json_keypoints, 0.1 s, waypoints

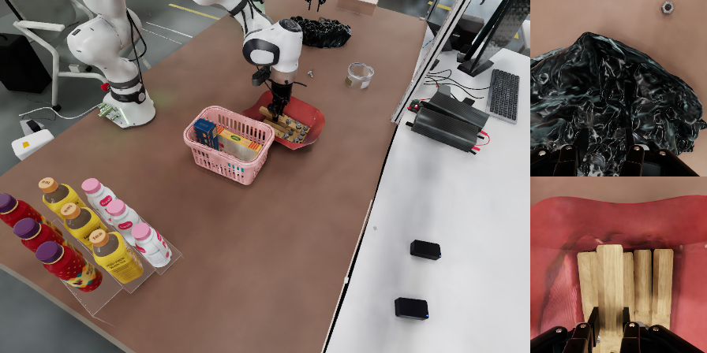R 554 -334 103, -1 1 -100, 13 99 0, 27. L 379 499 160, 0 0 -100, -96 -29 0, 44. Camera 847 -1137 852, -22 55 -80, 89 45 6
{"right": {"points": [555.6, -334.8, 222.8, 551.1, -357.2, 102.7, 557.0, -310.7, 102.9]}, "left": {"points": [379.2, 499.1, 279.7, 348.2, 489.8, 159.8, 409.3, 508.4, 159.6]}}

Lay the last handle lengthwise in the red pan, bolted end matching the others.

{"right": {"points": [563.8, -328.7, 190.1, 561.8, -338.9, 70.1, 564.3, -318.7, 70.1]}, "left": {"points": [378.0, 498.8, 280.2, 347.6, 489.2, 160.1, 408.6, 508.3, 160.2]}}
